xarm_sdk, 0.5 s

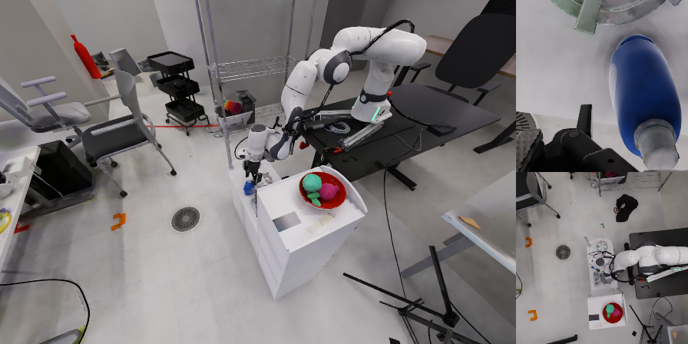R 682 -7 102, 15 4 -99, -25 97 0, 74. Camera 911 675 951, -25 -63 -73, -93 37 0
arm.set_servo_cartesian([682.4, -7.4, 101.6, 179.8, 9.0, -165.7])
arm.set_gripper_position(717)

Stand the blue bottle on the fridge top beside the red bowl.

arm.set_servo_cartesian([693.2, -4.6, 75.9, 180.2, 9.8, -165.4])
arm.set_gripper_position(721)
